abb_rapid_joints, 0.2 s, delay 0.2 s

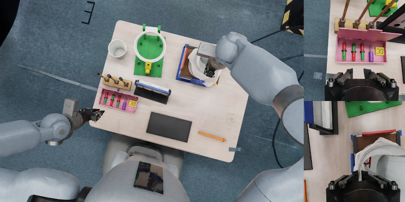R joints 53 76 -123 81 74 -24 -41, 500 -151 195, -8 1 -100, 99 -7 -8, 7. L joints 68 8 22 -132 -106 6 -22, 209 271 127, 26 -25 -93, 0 -97 26, 26. Camera 273 36 1138, 4 1 -100, 26 -97 0
T_ROB_R: MoveAbsJ [53.0,76.4,-123.3,80.8,74.3,-24.1,-40.6], vmax, fine, tool0;
T_ROB_R: g_MoveTo 7.4;
T_ROB_L: MoveAbsJ [67.7,8.4,22.1,-132.5,-106.0,5.8,-22.1], vmax, fine, tool0;
T_ROB_L: g_MoveTo 25.9;

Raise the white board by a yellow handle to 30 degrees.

T_ROB_R: MoveAbsJ [53.0,76.4,-123.2,80.6,74.3,-24.1,-40.6], vmax, fine, tool0;
T_ROB_R: g_MoveTo 21.7;
